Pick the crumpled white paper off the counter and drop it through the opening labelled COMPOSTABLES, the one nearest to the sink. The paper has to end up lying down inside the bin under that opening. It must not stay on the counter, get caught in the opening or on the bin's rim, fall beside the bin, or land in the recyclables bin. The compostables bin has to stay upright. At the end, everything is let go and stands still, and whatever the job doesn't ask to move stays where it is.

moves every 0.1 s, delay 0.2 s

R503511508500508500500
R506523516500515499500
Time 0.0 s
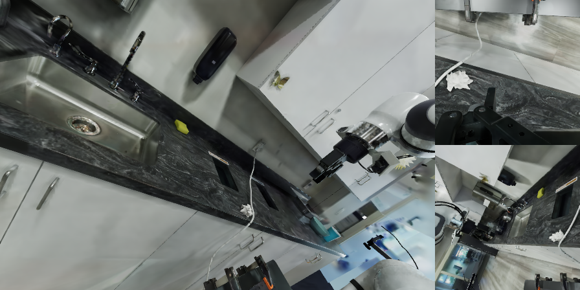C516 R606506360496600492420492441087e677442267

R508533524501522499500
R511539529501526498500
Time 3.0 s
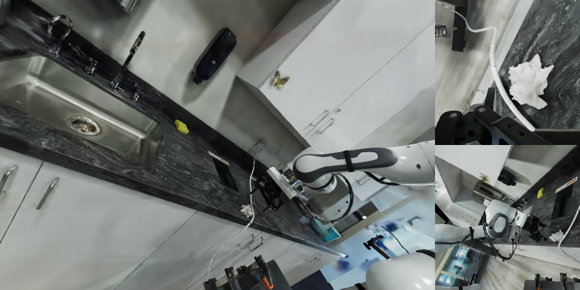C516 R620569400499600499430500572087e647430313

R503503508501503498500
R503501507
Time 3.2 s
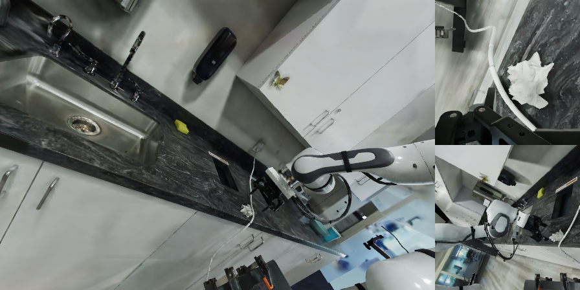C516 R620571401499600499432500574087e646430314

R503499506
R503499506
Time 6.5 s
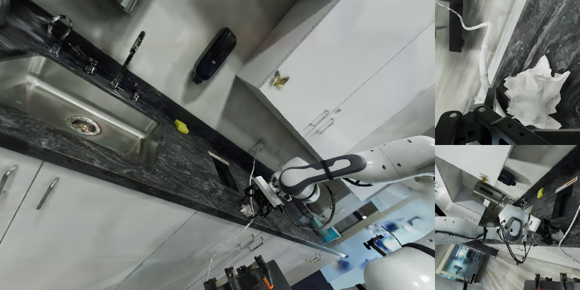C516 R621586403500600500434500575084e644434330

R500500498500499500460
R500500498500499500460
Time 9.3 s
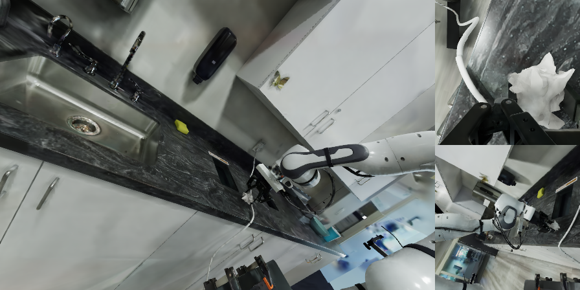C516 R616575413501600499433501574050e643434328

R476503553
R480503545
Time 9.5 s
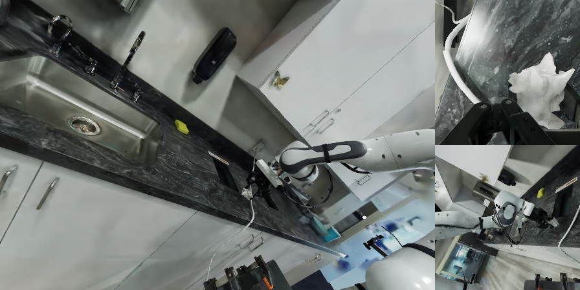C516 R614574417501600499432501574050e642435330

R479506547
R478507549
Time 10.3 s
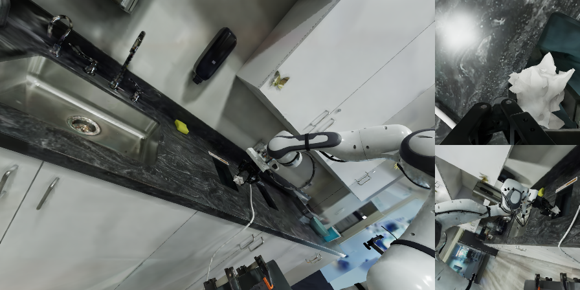C516 R603575437500600498432501574050e637443345

R485513543502502499490
R487513539501503499490
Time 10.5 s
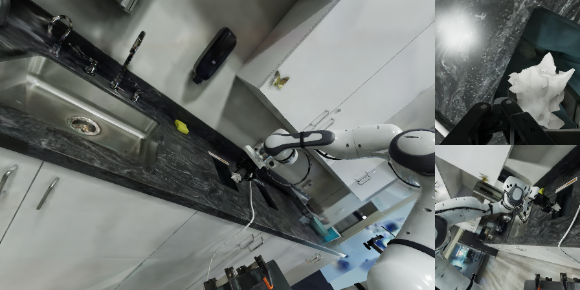C516 R600576443499600498432501574050e636447350

R489512536501503499490
R490511533502503499490
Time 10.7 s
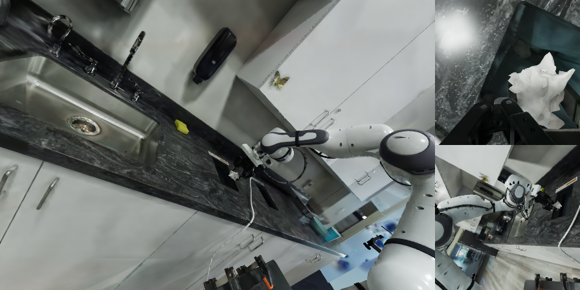C516 R598578446499600498432501573050e635449352

R491510530502502499490
R492509526502502498490
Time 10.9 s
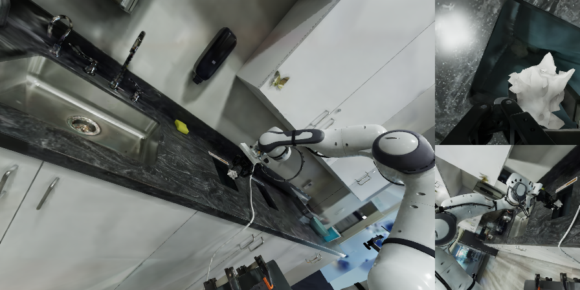C516 R597579450499600498432501574050e634452355

R493508524502502498490
R494507523502502498490
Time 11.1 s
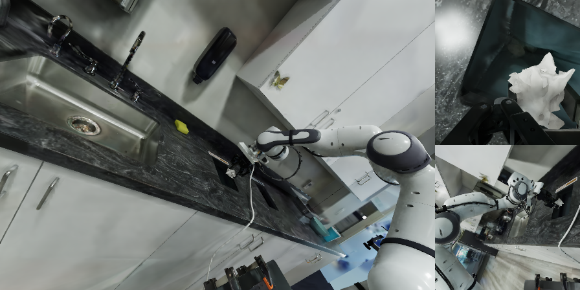C516 R596580452499600498432501574050e633453357

R495507522502503499490
R496507522502503499490
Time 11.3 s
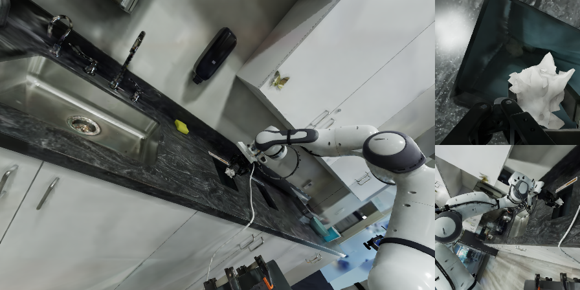C516 R595581453499600498432501573050e632455358

R497506520502503499490
R498505517502503498490
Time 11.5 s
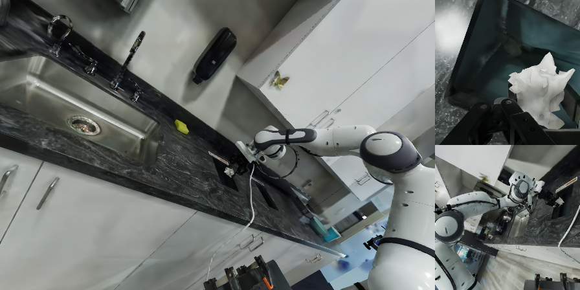C516 R594581454499600498432501573050e632456359

R499504515502503498490
R499503513502502498490
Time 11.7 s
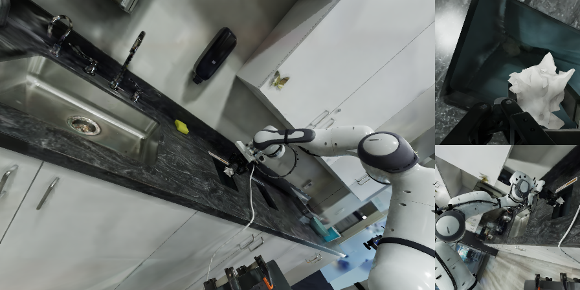C516 R594582456499600498432501574050e632457360

R500502513502502499490
R500502512502502499490
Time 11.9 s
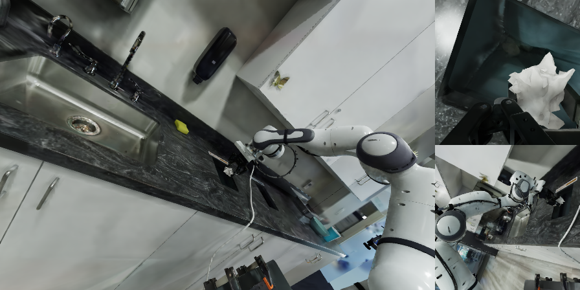C516 R593582456499600498432501574050e631457360

R501503511
R501503508
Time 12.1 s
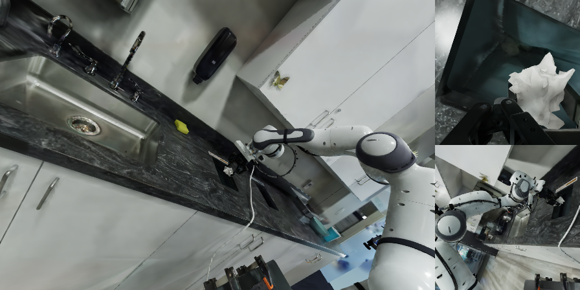C516 R593582457499600499433501574050e631457360

R501502505
R500501502
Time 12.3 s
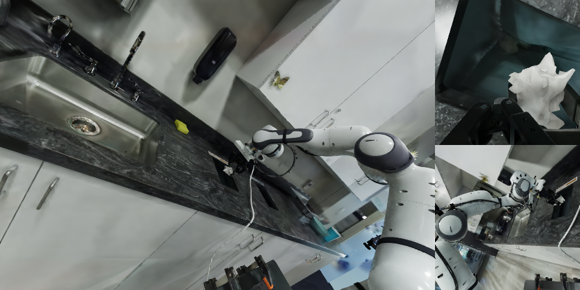C516 R593582458500600499433501575050e631458361

hold
hold
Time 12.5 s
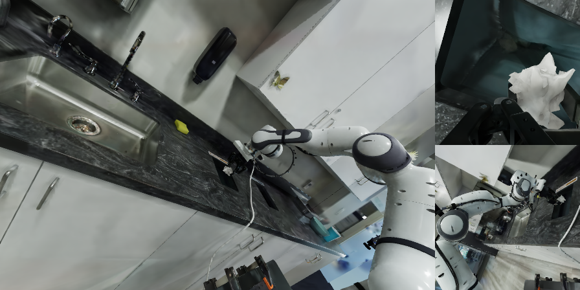C516 R593583459500600499434501575050e631459361

hold
hold
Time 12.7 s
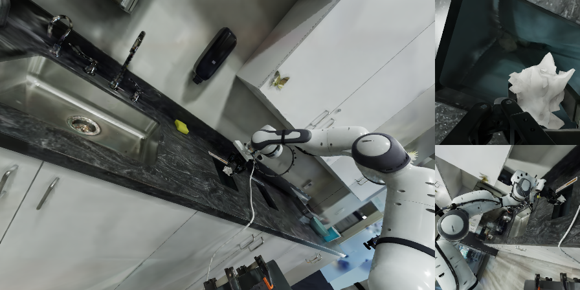C516 R593583459500600500434501575049e631459362

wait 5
R500498499500500500538
R500498499500500500538
R500498499500500500538
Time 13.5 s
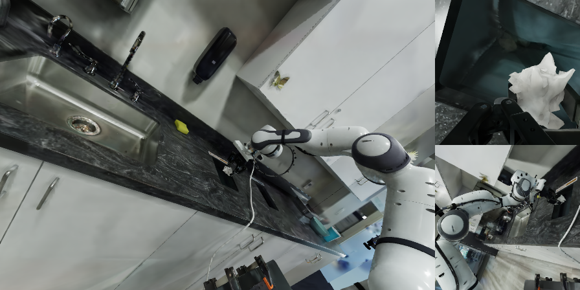C516 R593583459500600500434501575049e631459362

R501497499500500500530
R505482483500500500520
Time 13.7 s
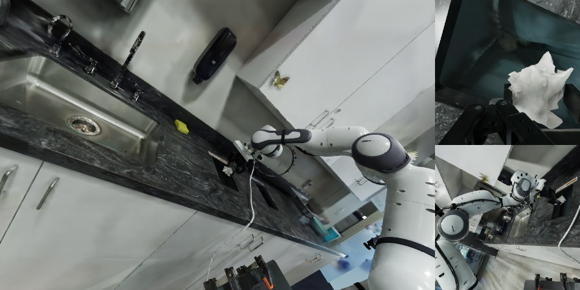C516 R593583459500600500434501575062e631459362

R510467468500500500511
R515454453
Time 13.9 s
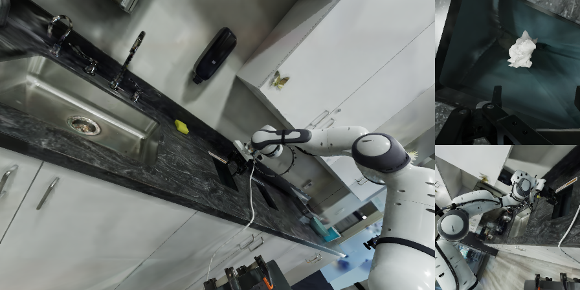C516 R593582459500600500434500575086e631458361

R518446442
R515459451
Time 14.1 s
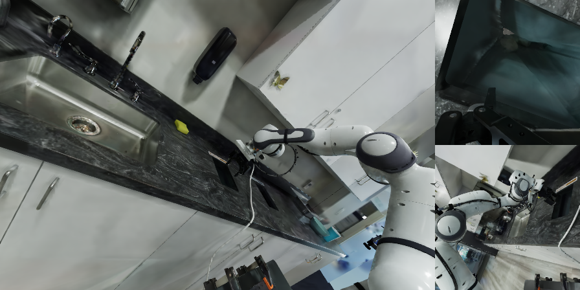C516 R594579457501600500434500575087e632455358

R510475463
R506490477
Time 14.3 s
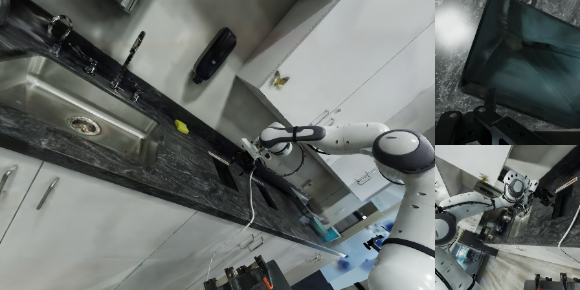C516 R597569449501600501433500575087e634448351

R502500486
R500504492
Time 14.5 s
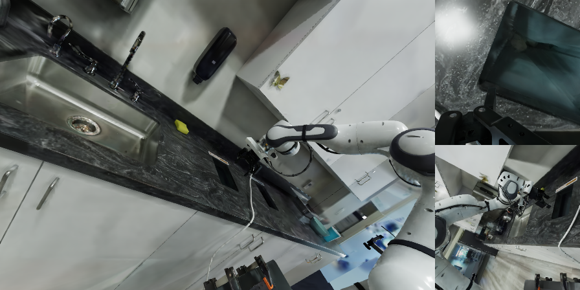C516 R598566446501600501433500574087e635445347

R499503496
R498501498
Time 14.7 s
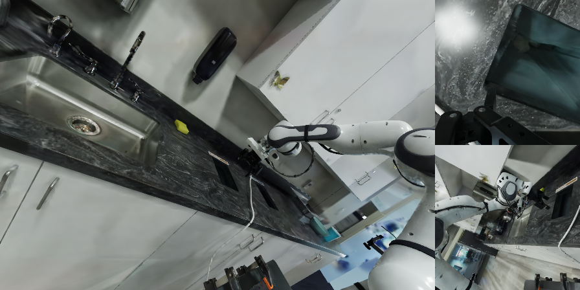C516 R599567444502600500433501574087e636444346

R498500500
R498499500
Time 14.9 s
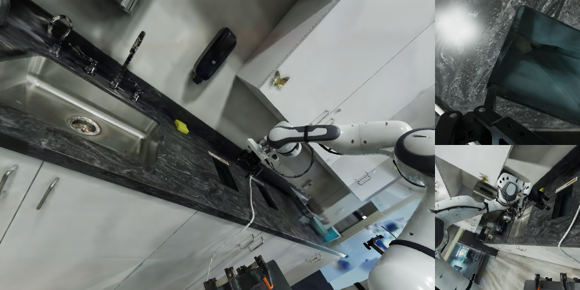C516 R599567443502600500433501574087e636444346

R498499500
hold
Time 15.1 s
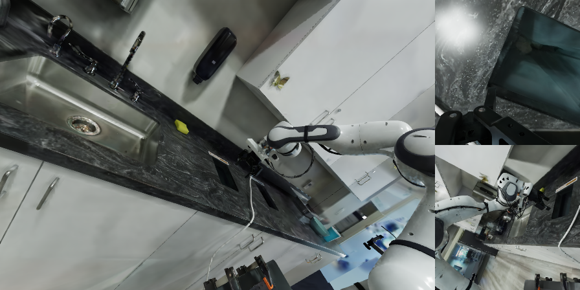C516 R599567443501600500434501575087e636444346

hold
hold
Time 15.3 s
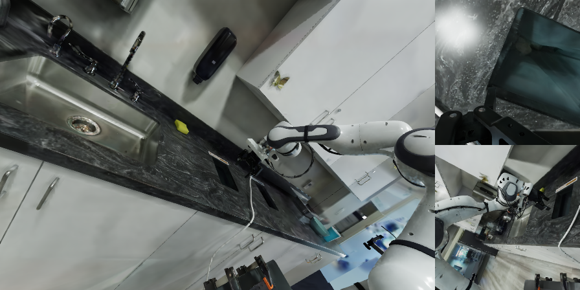C516 R599567443501600499434501575087e636444346

hold
hold
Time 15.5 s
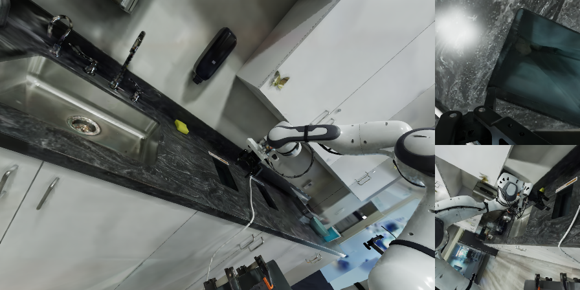C516 R598567443501600499434501575087e636444346

hold
hold
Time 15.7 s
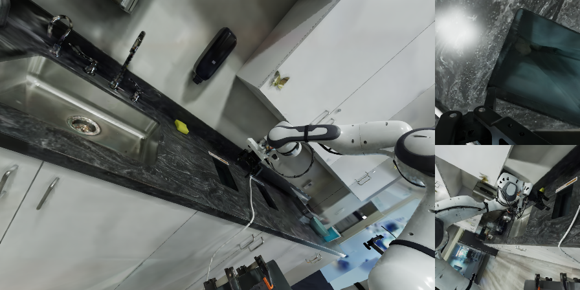C516 R598567443501600499434501575087e636444345

hold
hold
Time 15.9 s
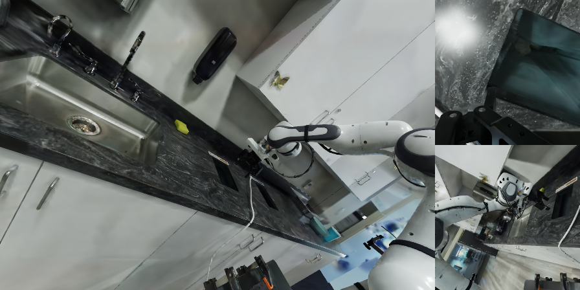C516 R598567443500600500434501575087e636444345

hold
hold
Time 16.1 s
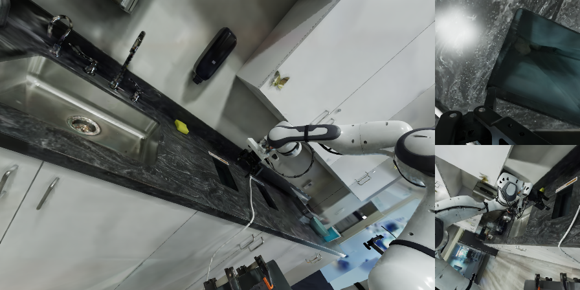C516 R598567443500600500434501575087e636444345

hold
hold
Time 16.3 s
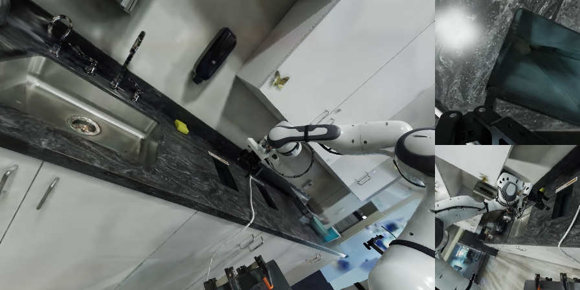C516 R598567443500600500434500575087e636444345

hold
hold
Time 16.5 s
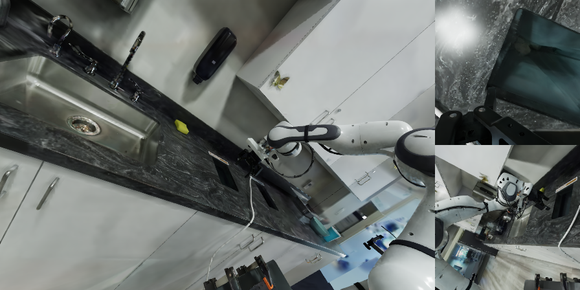C516 R598567443500600500434500575087e636444345

done
